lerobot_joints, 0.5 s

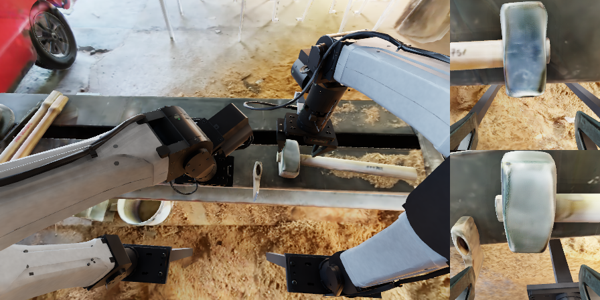R joints 13 105 85 -82 -5 19, 279 -169 110, -22 4 -97, -11 -99 -2, 84. L joints -48 86 64 -60 -9 -47, 206 55 105, 20 0 -98, -1 -100 -1, 79. Camera 51 -6 549, 45 4 -89, 5 -100 -2
{"right_j1.pos": 13.1, "right_j2.pos": 105.4, "right_j3.pos": 85.3, "right_j4.pos": -82.0, "right_j5.pos": -5.4, "right_j6.pos": 19.0, "right_grip.pos": 85, "left_j1.pos": -48.5, "left_j2.pos": 86.1, "left_j3.pos": 63.6, "left_j4.pos": -60.0, "left_j5.pos": -8.6, "left_j6.pos": -47.3, "left_grip.pos": 80}

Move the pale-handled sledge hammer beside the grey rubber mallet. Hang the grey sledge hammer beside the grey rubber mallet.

{"right_j1.pos": 14.2, "right_j2.pos": 107.0, "right_j3.pos": 69.2, "right_j4.pos": -66.8, "right_j5.pos": -5.5, "right_j6.pos": 20.6, "right_grip.pos": 86, "left_j1.pos": -46.6, "left_j2.pos": 94.0, "left_j3.pos": 54.0, "left_j4.pos": -43.2, "left_j5.pos": -8.8, "left_j6.pos": -47.5, "left_grip.pos": 80}
